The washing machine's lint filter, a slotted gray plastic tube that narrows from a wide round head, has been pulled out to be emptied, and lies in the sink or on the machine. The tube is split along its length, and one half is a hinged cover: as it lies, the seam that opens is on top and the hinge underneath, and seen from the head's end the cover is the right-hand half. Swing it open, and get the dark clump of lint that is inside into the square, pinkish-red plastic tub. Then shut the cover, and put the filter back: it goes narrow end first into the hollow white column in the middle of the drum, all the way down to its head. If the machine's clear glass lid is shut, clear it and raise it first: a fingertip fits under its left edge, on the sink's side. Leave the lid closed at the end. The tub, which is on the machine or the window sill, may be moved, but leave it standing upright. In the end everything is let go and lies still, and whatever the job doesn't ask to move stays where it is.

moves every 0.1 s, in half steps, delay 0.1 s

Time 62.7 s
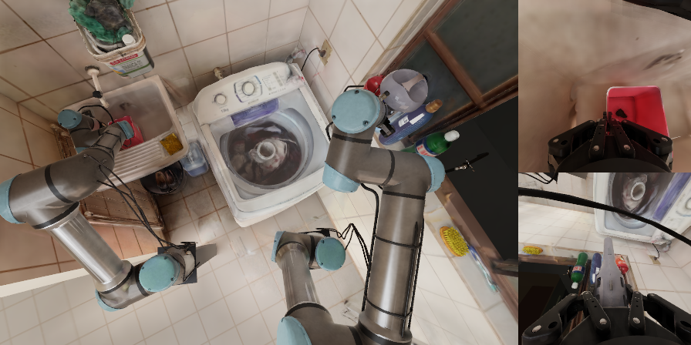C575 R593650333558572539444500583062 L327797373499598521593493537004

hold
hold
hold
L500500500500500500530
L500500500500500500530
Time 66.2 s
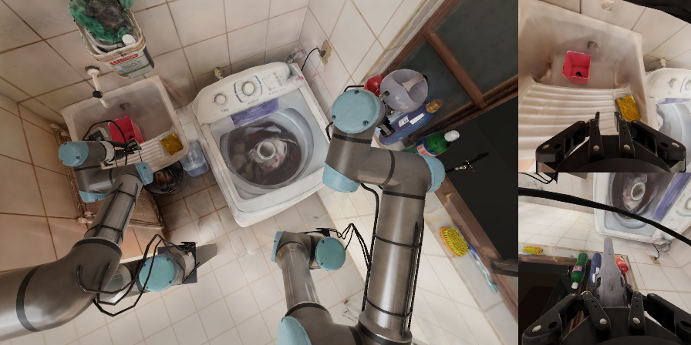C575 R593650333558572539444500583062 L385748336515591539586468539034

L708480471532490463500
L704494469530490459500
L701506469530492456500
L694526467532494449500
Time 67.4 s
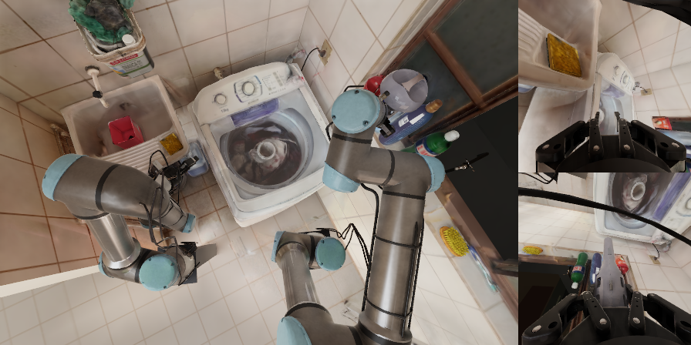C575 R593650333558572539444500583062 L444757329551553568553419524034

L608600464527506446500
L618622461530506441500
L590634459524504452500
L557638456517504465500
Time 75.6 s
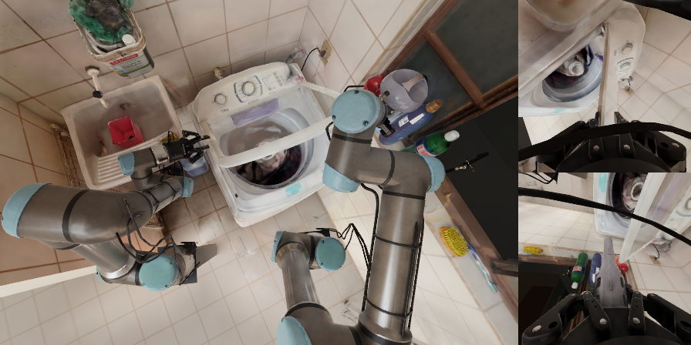C575 R593650333558572539444500583062 L463731341582536544490433574034

L495490510497500500500
L494486514496500498500
L491482517494500497500
L489478521490500495500
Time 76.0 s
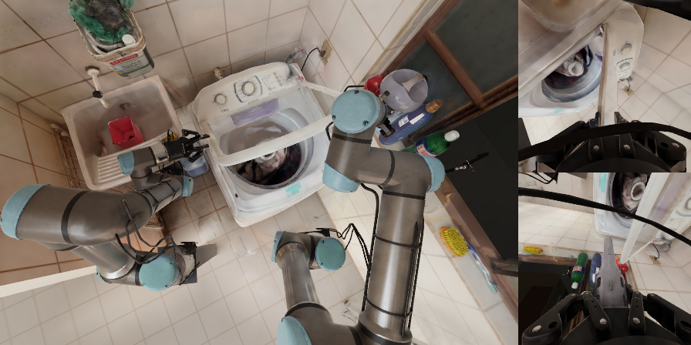C575 R593650333558572539444500583062 L462730341582537544490434574034

L489476524489500494500
L486472529486498494500
L484468533485498492500
L480462540482498492500
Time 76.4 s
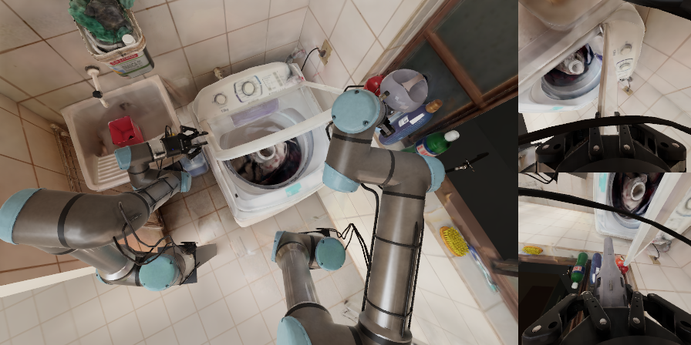C575 R593650333558572539444500583062 L461727344583537542488437577034

L478460544481500491500
L473456551476500489500
L470452557475500487500
L469452561474500486500
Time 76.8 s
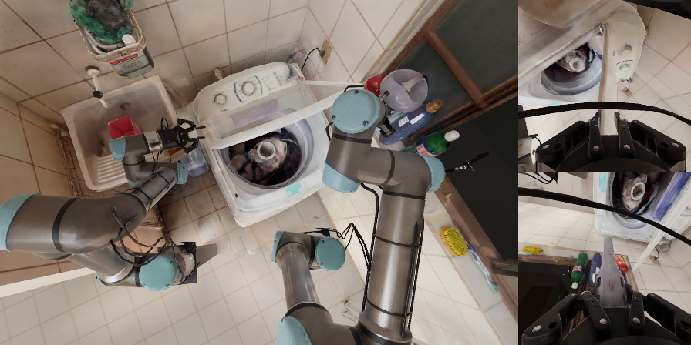C575 R593650333558572539444500583062 L459723349584537539486444582034

L467452565471500486500
L467454565471500486500
L467458565471500486500
L470464559474500486500
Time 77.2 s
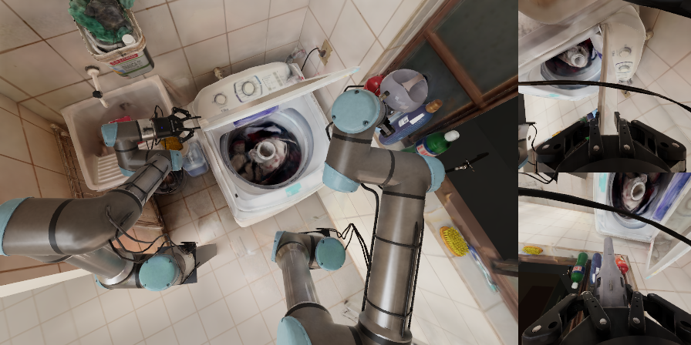C575 R593650333558572539444500583062 L455718356586536536484454587034

L472468555475500487500
L476474548479500489500
L480480540483500491500
L486486529489498494500
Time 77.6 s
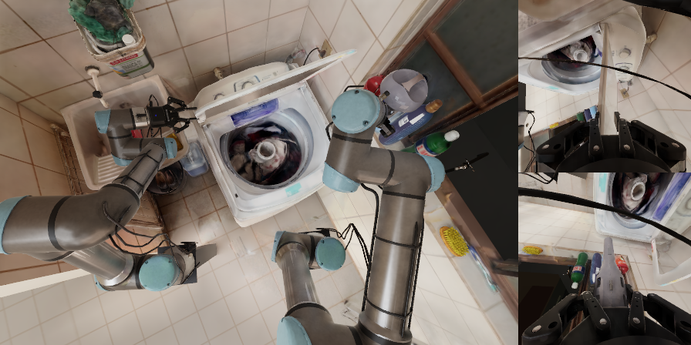C575 R593650333558572539444500583062 L452714363588535531481465592034

L492492518492498497500
L495496510
L497498506
hold
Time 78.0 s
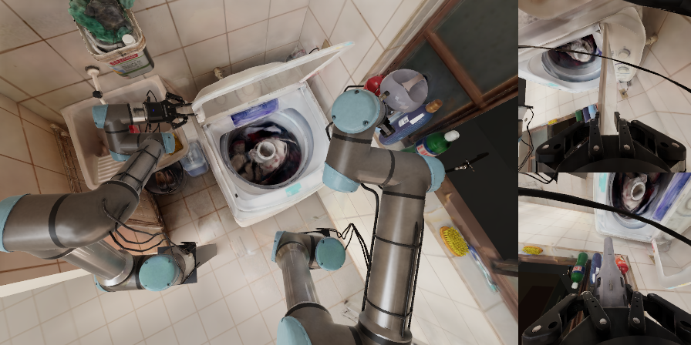C575 R593650333558572539444500583062 L450712366589535531480469593034

hold
hold
hold
hold
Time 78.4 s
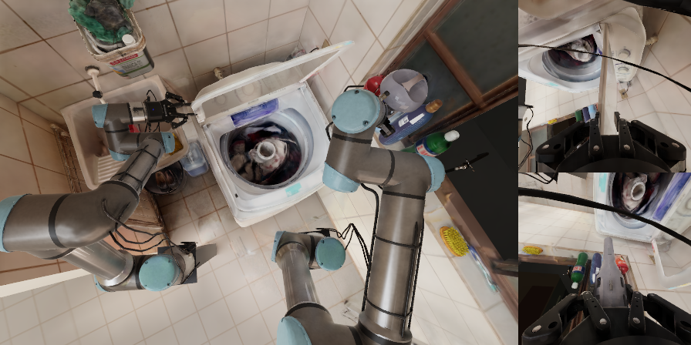C575 R593650333558572539444500583062 L450712366589535530480470593034

R474552516
R449602533
R424650547
R408680556500500497490
R399696559
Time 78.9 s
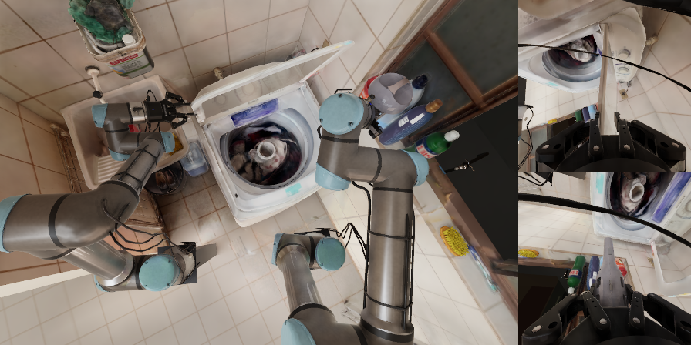C575 R589660336557572539444500583063 L450712366589535530480470593034

R395704560
R392708560
R392710560
R391710561
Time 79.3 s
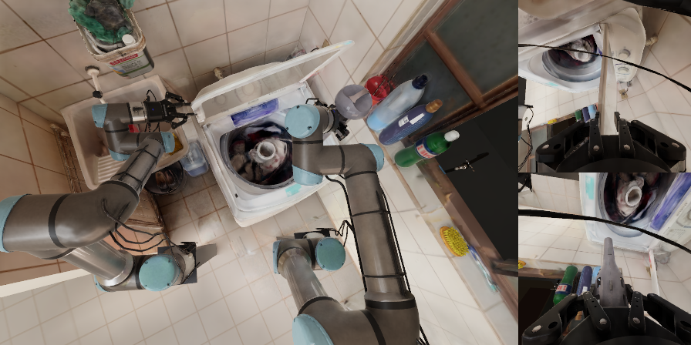C575 R576684344558571539444500583063 L450712366589535530480470593034

R391710561
R391712561499500499490
R391712561
R392716563
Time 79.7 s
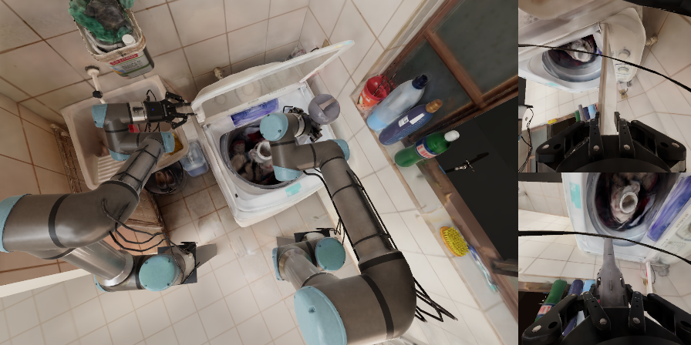C575 R563709352558571539444500583063 L450712366589535530480470593034

R392718563500500497490
R395716563
R399714562
R406704560
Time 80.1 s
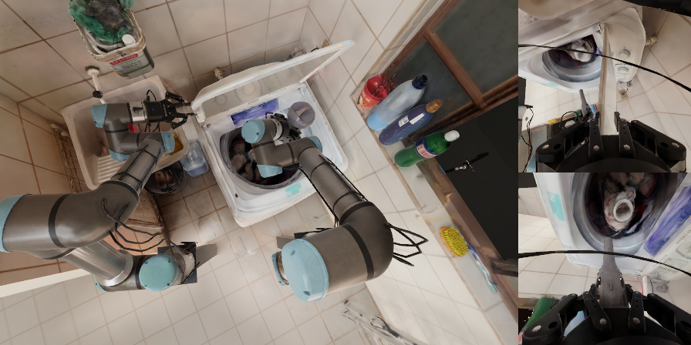C575 R550735360559571539444501583063 L450712366589535531480470593034

R414698559
R421692558
R425690557
R435682553
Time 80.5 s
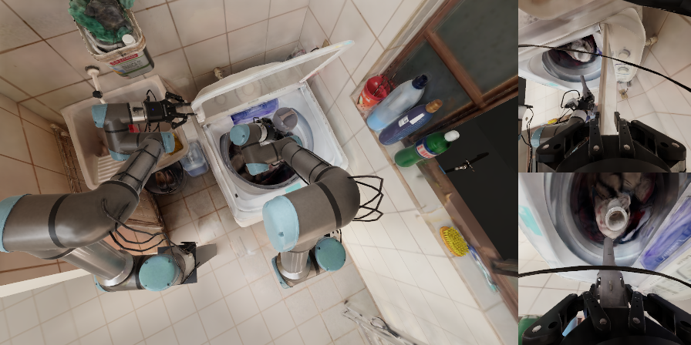C575 R539759367559571539444501583063 L450712366589535531480470593034

R441674548
R457660536
R470648524
R482608513
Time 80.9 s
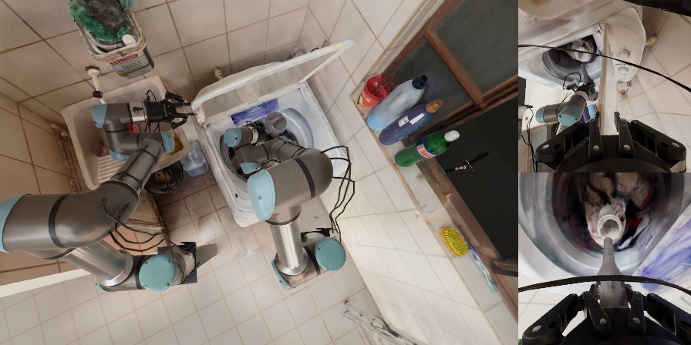C575 R532780373559571539444501583063 L450712366589535531480470593034

R493572507
R497540503
R499520501
R499508501
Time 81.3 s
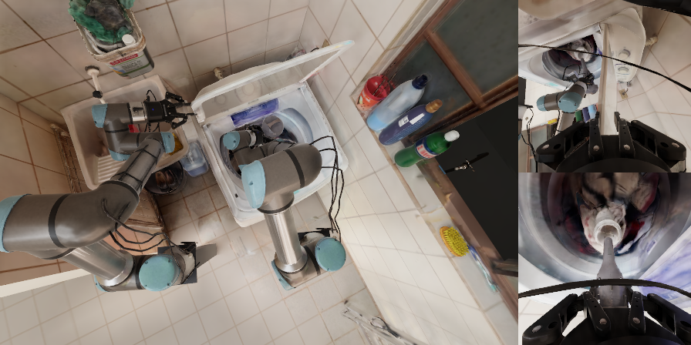C575 R531790374559571539444501583062 L450712366589535531480470593034

hold
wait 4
R500532500
R499564499
R499602499
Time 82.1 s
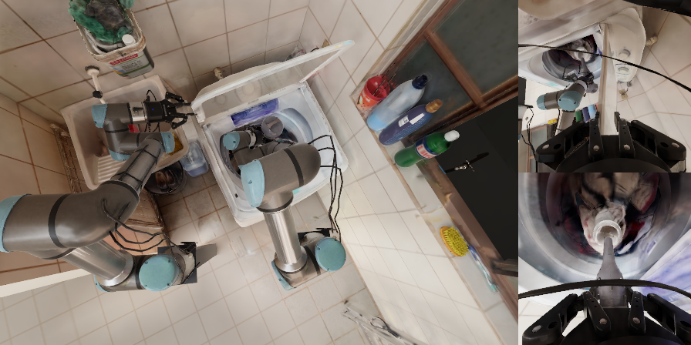C575 R531792374559570539444501583062 L450712366589535530480470593034

R499632499
R499652499
R499666499
R500670500
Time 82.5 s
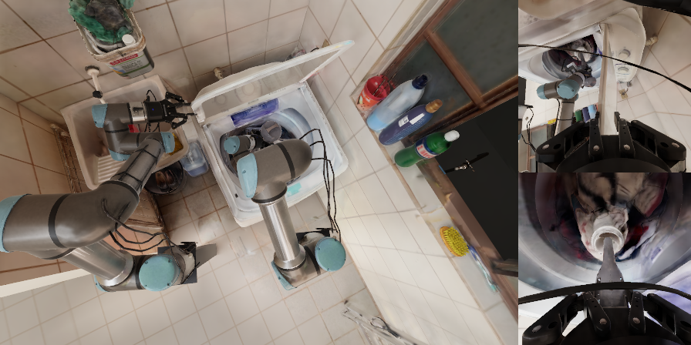C575 R530807374559570539444501583062 L450712366589535530480470593034

R501670499
R501648499
R501626499
R501586499499500499514
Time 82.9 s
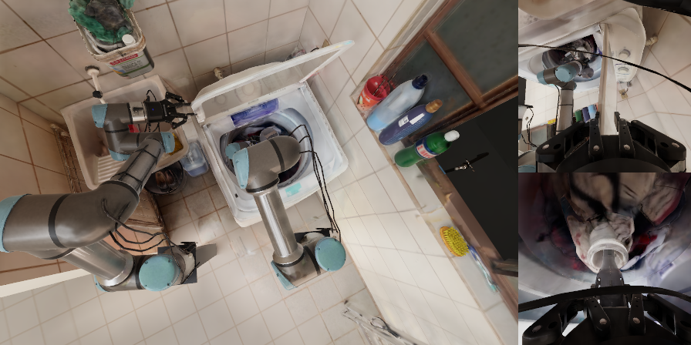C575 R530826374559570539444501583062 L450712366589535530480470593034

R501554499
R501530499
R500514500
R499508499
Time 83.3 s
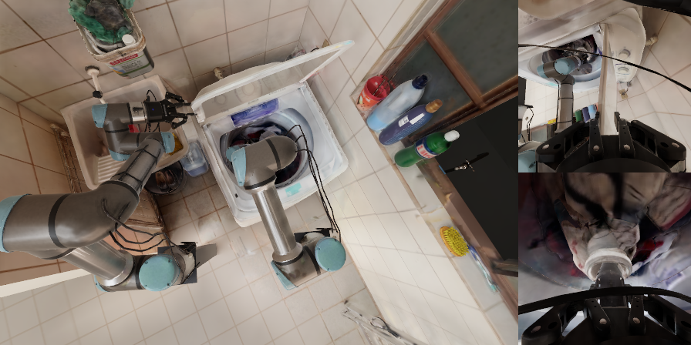C575 R530834374560570539444502583070 L450712366589535530480470593034

R500504500500500500487
R500500500500500500487
R500498500500500500487
hold
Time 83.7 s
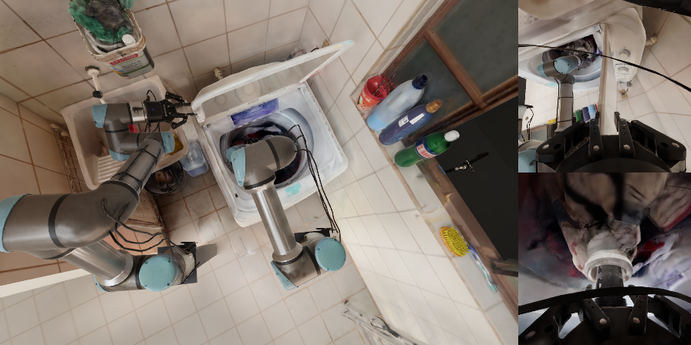C575 R530836374560570539444502583071 L450712366589535530480470593034

R503496500
R503496500
R503496500
R503496500
R503496500
R503496500
R503496500
R503496500
R503496500
R503496500
R503496500
R503496500
R503496500
R503496500
R501496501
R501496501
R501496501
R501496501
R501496501
R501496501
R501496501
R501496501
R501496501
R501496501
R501496501
R501496501
R501496501
R494498497499502501506
R488498492497502506506
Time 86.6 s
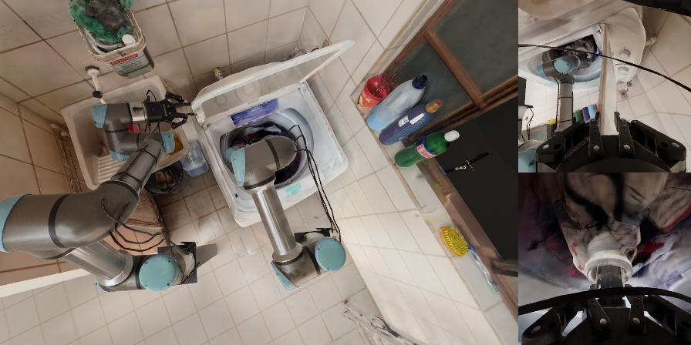C575 R530836374560570539444502583064 L450712366589535530480470593034

R481498488495502507506
R474496486495500510507
R470496482494500511500
R468496480492500512500
